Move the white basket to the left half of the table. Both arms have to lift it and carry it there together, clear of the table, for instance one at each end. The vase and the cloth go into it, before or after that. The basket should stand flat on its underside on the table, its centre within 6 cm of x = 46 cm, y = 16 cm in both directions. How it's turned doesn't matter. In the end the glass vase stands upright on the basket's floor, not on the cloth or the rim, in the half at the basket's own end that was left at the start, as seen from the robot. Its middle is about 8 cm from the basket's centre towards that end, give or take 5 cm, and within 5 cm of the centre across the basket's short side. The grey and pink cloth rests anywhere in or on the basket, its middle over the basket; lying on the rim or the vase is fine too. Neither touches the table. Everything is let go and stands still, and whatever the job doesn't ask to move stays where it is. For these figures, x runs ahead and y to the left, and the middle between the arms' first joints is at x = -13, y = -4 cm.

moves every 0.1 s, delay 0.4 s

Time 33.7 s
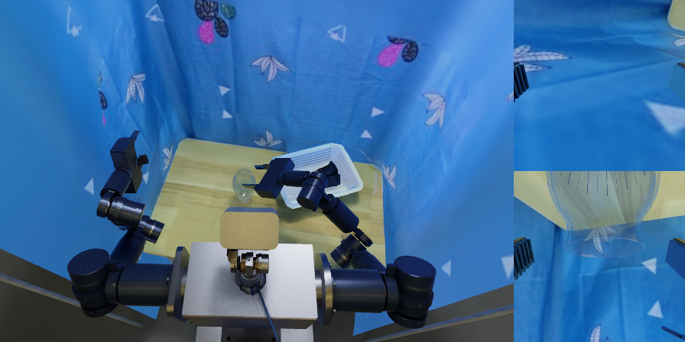C558 R485769412428558539452499412089e582767346 L392721416500537593498593463092e383758359

R490507505
R490506504
R491506504
R493505504
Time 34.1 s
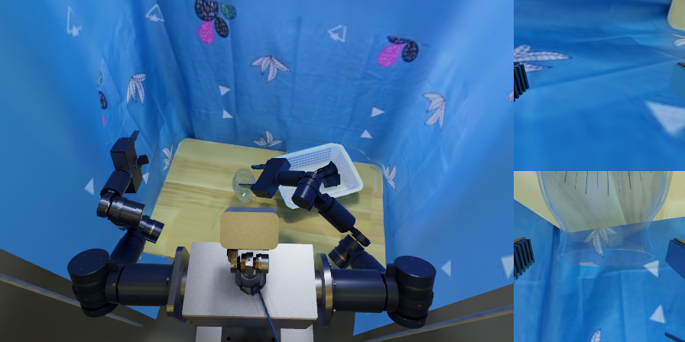C558 R481773414428558539452499412089e580767346 L392721416500537593498593463092e383758359

R495504502
R498501501501500500460
R499500500500500500460
R500500500500500500460
